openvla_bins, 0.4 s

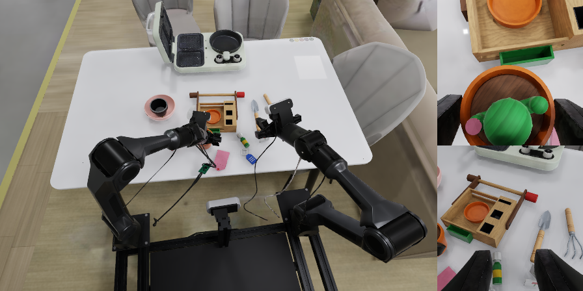R 155 -88 813, -36 -40 84, 90 -37 21, 33. L -59 -31 958, 10 1 99, 98 16 -10, 75. Camera 885, -1 -50 -87

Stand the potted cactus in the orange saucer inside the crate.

128 128 128 128 128 128 101 118 99 105 111 144 165 192
